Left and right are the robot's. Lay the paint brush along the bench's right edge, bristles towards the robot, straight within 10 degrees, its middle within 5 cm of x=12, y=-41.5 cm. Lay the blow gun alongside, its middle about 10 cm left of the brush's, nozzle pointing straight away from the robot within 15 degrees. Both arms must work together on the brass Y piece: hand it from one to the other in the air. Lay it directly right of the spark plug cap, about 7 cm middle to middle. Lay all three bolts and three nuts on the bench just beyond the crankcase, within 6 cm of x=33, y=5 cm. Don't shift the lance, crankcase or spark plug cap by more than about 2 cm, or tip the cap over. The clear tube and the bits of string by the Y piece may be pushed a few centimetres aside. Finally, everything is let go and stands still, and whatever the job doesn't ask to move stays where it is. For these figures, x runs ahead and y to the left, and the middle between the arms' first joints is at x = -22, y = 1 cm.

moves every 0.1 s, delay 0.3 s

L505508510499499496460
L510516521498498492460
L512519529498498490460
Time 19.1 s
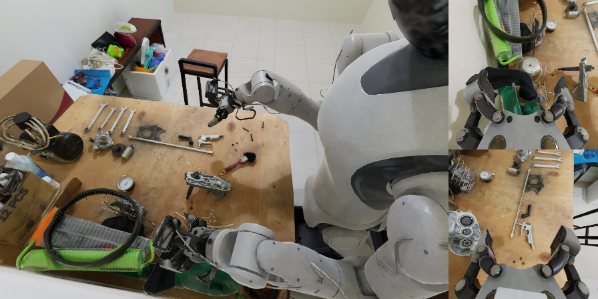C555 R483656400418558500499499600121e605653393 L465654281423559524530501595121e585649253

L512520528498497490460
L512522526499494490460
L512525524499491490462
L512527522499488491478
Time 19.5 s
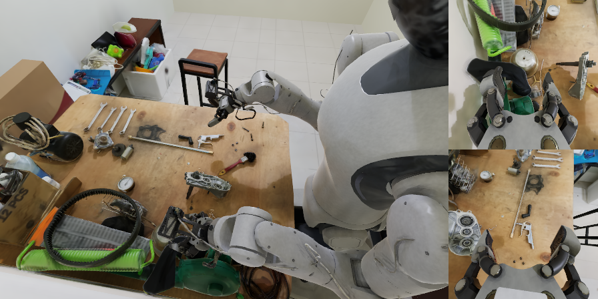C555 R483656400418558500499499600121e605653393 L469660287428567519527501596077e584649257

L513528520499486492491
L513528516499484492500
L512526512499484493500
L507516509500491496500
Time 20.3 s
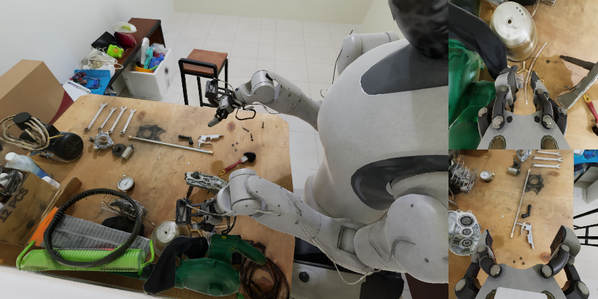C555 R483656400418558500499499600121e605653393 L478680299443582494492502600025e585649275

L503510502499492498500
Re500500500 L503507503500495498500e497500503
L501503503
L501505501499496500500
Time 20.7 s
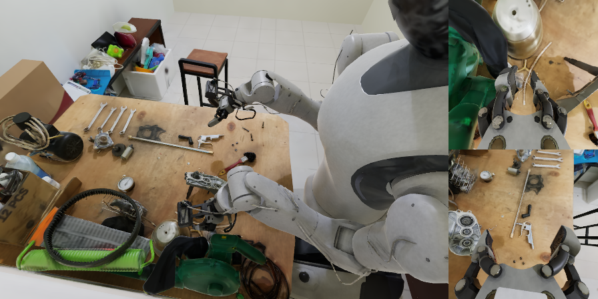C555 R483656400418558500499499600121e605653393 L479683299446583487481503598025e583649275

Re500500500 L502504501499496499500e497500500
L502504503500497499500
Re500500500 L499502500e497500498
L501504501500498499500
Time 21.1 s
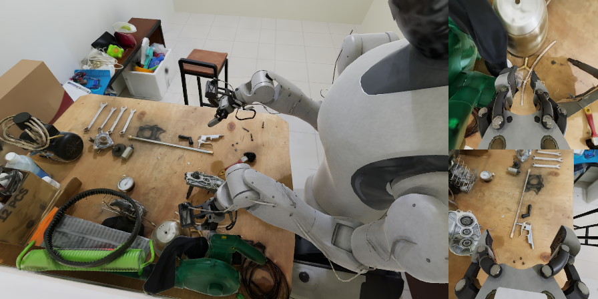C555 R483656400418558500499499600121e605653393 L480686299448584483475504597025e583649276

Re500500500 L501502501e498500501
L501504502500497499500e499499503
L501505501500495499500
L502506502500495499500
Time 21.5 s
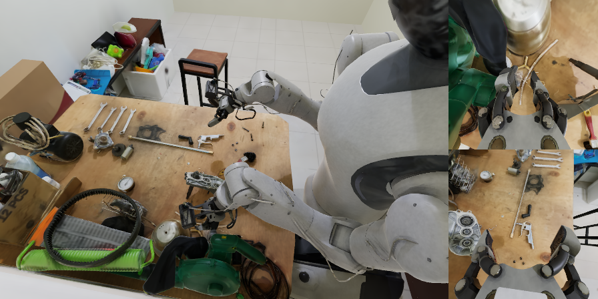C555 R483656400418558500499499600121e605653393 L481687300450584481472505596025e581649276

Re500500500 L501503501e497500499
L501502501500498500500
hold
hold
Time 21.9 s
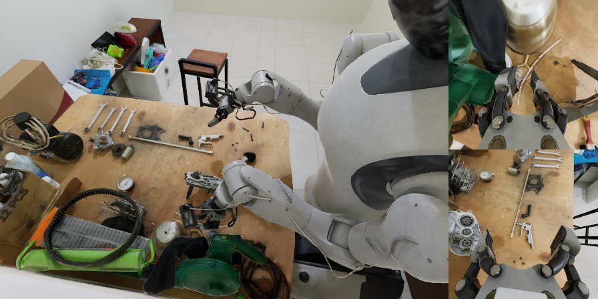C555 R483656400418558500499499600121e605653393 L481689300452585478466505594025e581649278

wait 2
L495510500498498493500
L491520499496497487500
L487522497497497487500
L488523496498497488500e473491521
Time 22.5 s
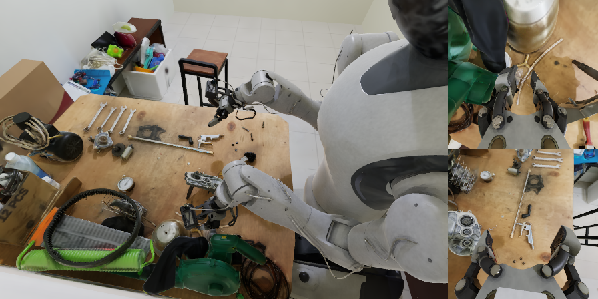C555 R483656400418558500499499600121e605653393 L481691300454586476465507593025e579648278

L491519496498498493500e485493515
L495514497
Re500500500 L498508497e497500497
L502505500502498500500
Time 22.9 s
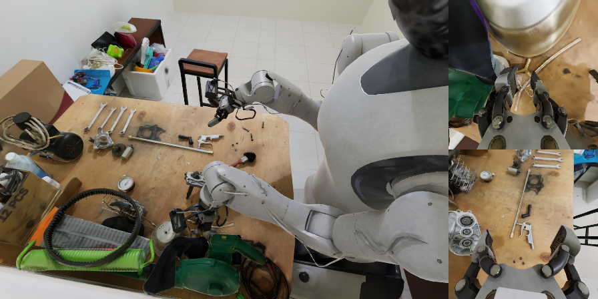C555 R483656400418558500499499600121e605653393 L477700299470591471463517591025e569646284

Re500500500 L501502501e501501499
L502503503502498501500
L503503506504496501500
Re500500500 L504502505503498500500e501501497
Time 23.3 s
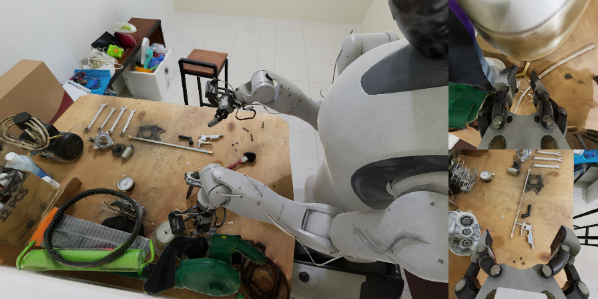C555 R483656400418558500499499600121e605653393 L476703299471591471462516591024e567646285

L504501504503498501500
L503503504508500504500
Re500500500 L502503503507501503500e510504493
L503504499507501502500
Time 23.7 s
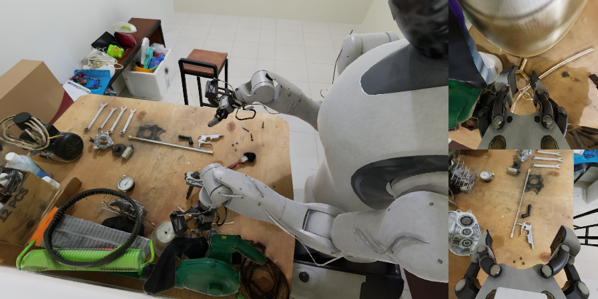C555 R483656400418558500499499600121e605653393 L477703301471592474458512590024e568646285

L501502499506501502493
L502502493501500501493
L500501493500500500487
L500501493500500500490e503500503
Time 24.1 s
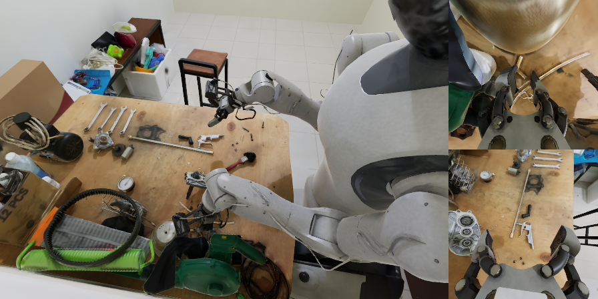C555 R483656400418558500499499600121e605653393 L478704303466593485459500591023e572647282

L500501495500499500486e503499504
L501501498500499499491
L501500499500500499495
L501501499500500500495
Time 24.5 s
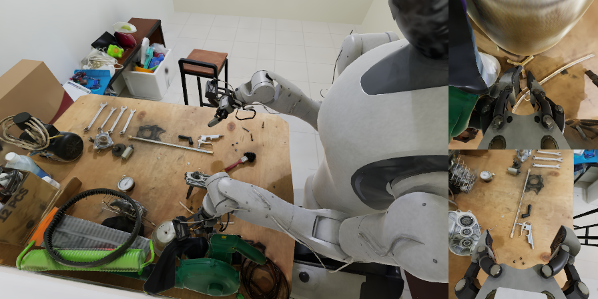C555 R483656400418558500499499600121e605653393 L478704301466593485459500591008e574647282

L500501499500500500495
L502492500
Re500500500 L502492500e500502494
L501488501500501502495
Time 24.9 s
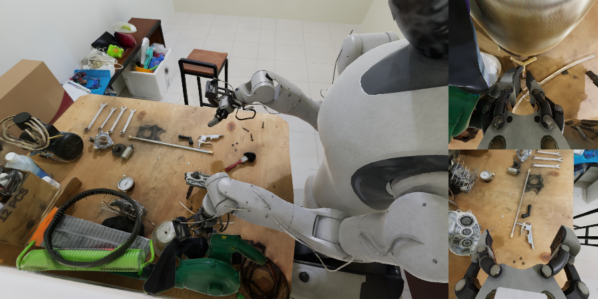C555 R483656400418558500499499600121e605653393 L478704300466593485459500591006e574647282

L503479501498505506495
L504472503496508509495
L505474504496508509495
L505475504497508509495
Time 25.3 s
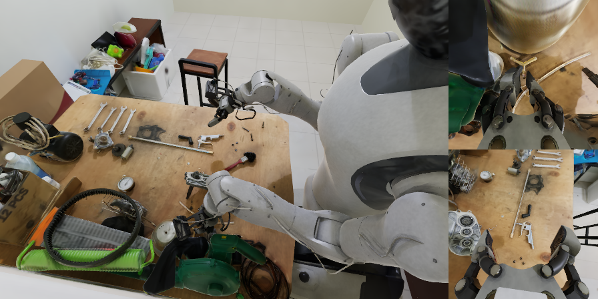C555 R483656400418558500499499600121e605653393 L479700300464592485460500592006e575648280

L503486501498504505495
L501496500
hold
hold
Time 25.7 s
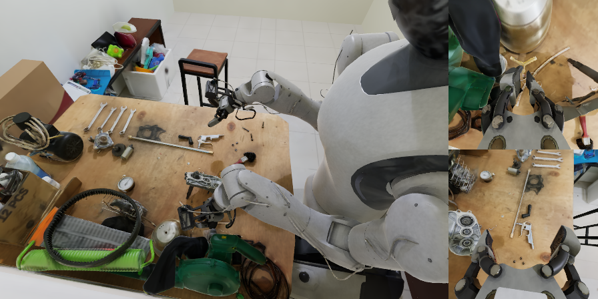C555 R483656400418558500499499600121e605653393 L480690301452586485470500595006e581649277

hold
R498497494502494502460 L498485505499504505495
R497494488503487505460 L496471509499507509495
R498496493502491504460 L497478507499505507495
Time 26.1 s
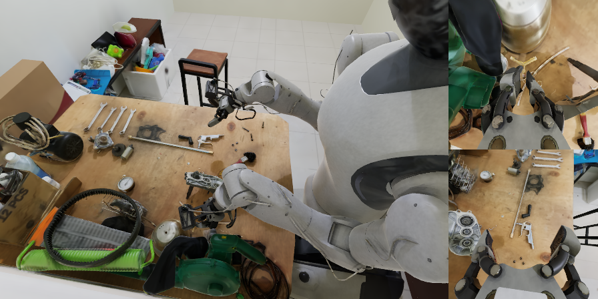C555 R483656400418558500499499600121e605653394 L480689301451586484470500595006e581649277

R499498495503492503460 L496478508499506507495e508499503
R498495489503488504460 L495471511498509509495e508499501
R498496492503490503460 L497474511500507508495
R497495492504489504474 L496477514500510508495
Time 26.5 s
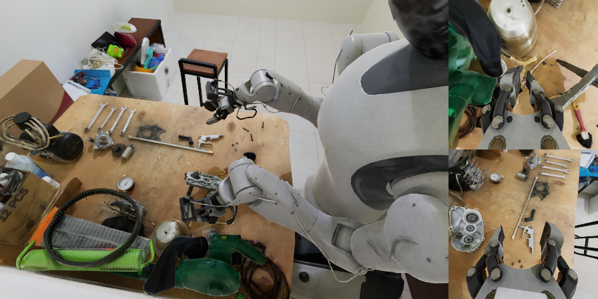C555 R481654396416553490486496599068e606653397 L479681304442581487477499597006e583649275

R496492487504485506488 L493474519499514509495
R497495493503491504500 L496482512500509505495
R497495494503490504500 L495485513500510505495
R496492487504485506500 L493482520500515506495
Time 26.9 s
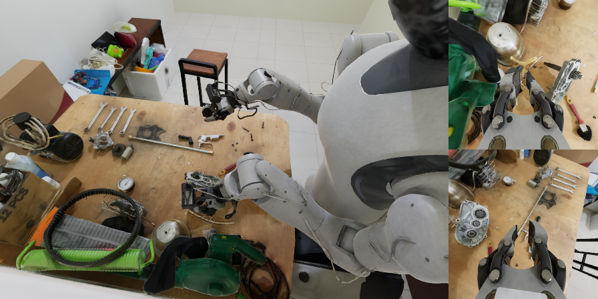C555 R480652391416548477468490594020e607652402 L477670310432573495491498600006e584649274

R495492487505484507500 L492481524501518506495
R495493485505483507500 L491483524501518506495
R494494485505483506500 L491487522501517505495
R493494485504483506500 L492489522501518504495
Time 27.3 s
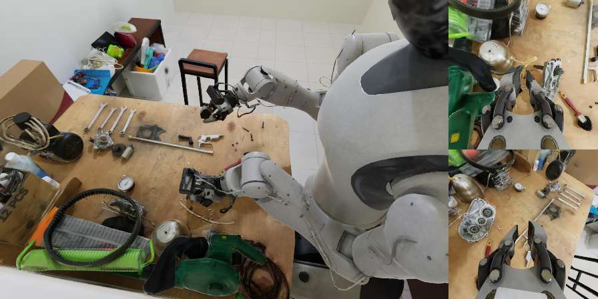C555 R479649386418543463452482586019e605650407 L475663317427568509511498599006e582650270

R493494484504483507500 L491491521501518504495
R492495484505484507500e481484530 L491492521501517504495e484499496
R491496483505484506500e478481532 L491493521501517503495e483498498
R492500484506483506500 L491494522501518502495
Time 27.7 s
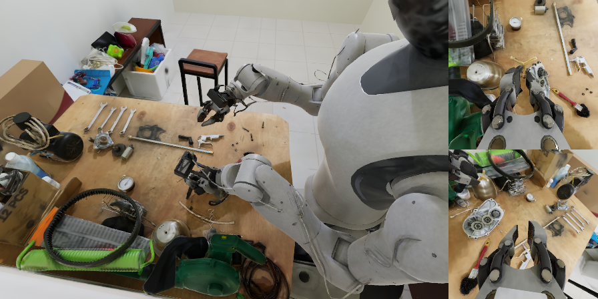C555 R477646378426538445434472569019e599647415 L472658328428562531538497592006e576650266

R494499491503490504500 L493496511500510502495
R494499491502492503500e485486517 L494496509500508502495
R494500487503490504500e482483520 L496496514500511502495
R494503491505491504500 L494495512501510502495
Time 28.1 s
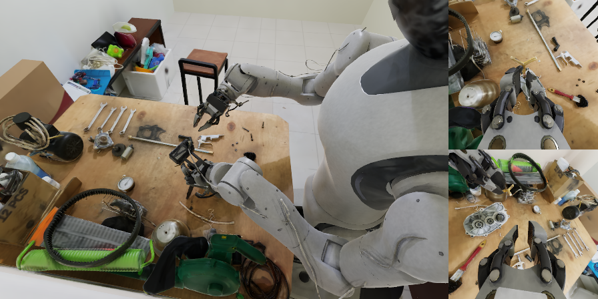C555 R474645371437535431423462551019e590642423 L469656337436559549560498580006e569649264

R496501495503494502500 L495497507501506501495
R496500495501495502500e489487512 L496498505500504501495
R495499493501495502500e488484514 L497498507500505501495
R496503496503495501500 L497498506500506501495
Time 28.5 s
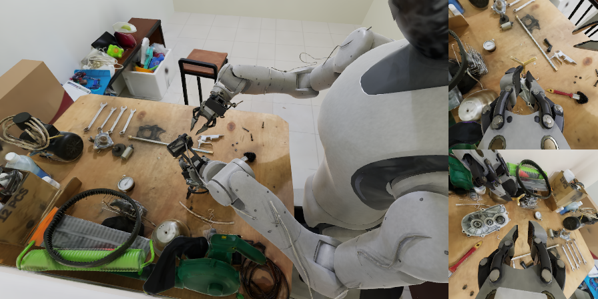C555 R472645367444535425419456539019e584638428 L468655342442558558570499571006e564648264

R496500495502495502500 L498498506500505501495
R497500494501495502500e489487509 L497497505501504501495
R497500493501495502500e489484511 L498497506501505501495
R497502498502497501500 L497498504500504501495
